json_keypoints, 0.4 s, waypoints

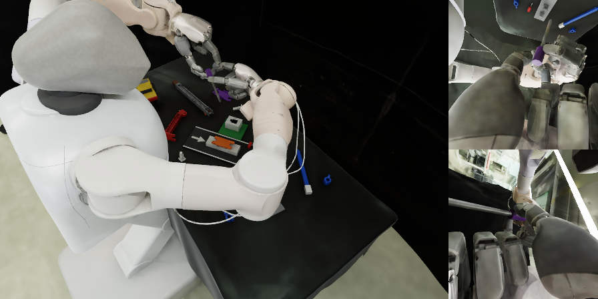R 391 20 360, -79 62 -6, -61 -75 26, 13, tips -42 -86 196, -40 -106 195, -22 -78 97, -3 -80 91, 16 -85 80. L 389 30 385, -1 -52 -85, 80 -51 30, 30, tips -44 78 195, -43 117 196, -25 78 97, -3 80 93, 15 86 83. Camera -18 -594 950, 36 49 -79, 80 -61 -1
{"right": {"points": [485.2, -54.3, 366.8, 401.0, 32.1, 355.5, 380.8, 7.1, 364.3], "thumb": [-41.5, -85.7, 195.6], "index": [-39.8, -105.9, 194.5], "middle": [-21.8, -78.3, 97.3], "ring": [-2.6, -79.6, 90.7], "little": [15.7, -85.5, 80.2]}, "left": {"points": [389.8, 92.8, 487.7, 408.8, 17.6, 392.8, 368.9, 43.0, 377.7], "thumb": [-43.7, 77.9, 195.4], "index": [-43.0, 117.1, 196.3], "middle": [-24.7, 78.4, 97.4], "ring": [-2.9, 80.1, 93.3], "little": [15.0, 85.5, 82.9]}}

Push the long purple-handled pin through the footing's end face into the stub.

{"right": {"points": [485.3, -54.1, 366.8, 396.9, 27.1, 357.3, 384.8, 12.1, 362.6], "thumb": [-41.6, -85.6, 195.6]}, "left": {"points": [389.7, 84.8, 475.4, 408.8, 9.7, 380.4, 368.6, 35.3, 365.3]}}
